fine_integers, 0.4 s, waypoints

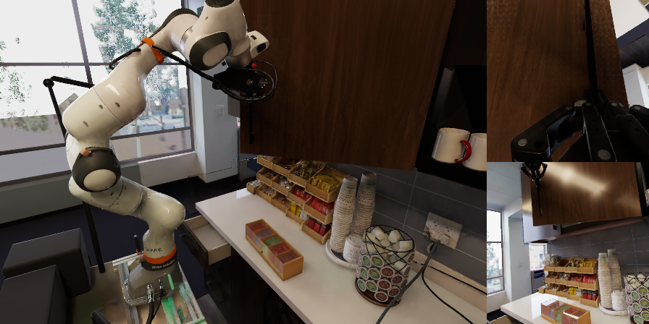R 346 -91 822, 54 46 -71, -66 75 -1, 10. Camera -129 -869 929, 46 81 -36, 87 -50 0
34618,-9091,82218,-8451,22294,3350,1000

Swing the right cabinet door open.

33671,-9522,82213,-8864,22129,3694,0
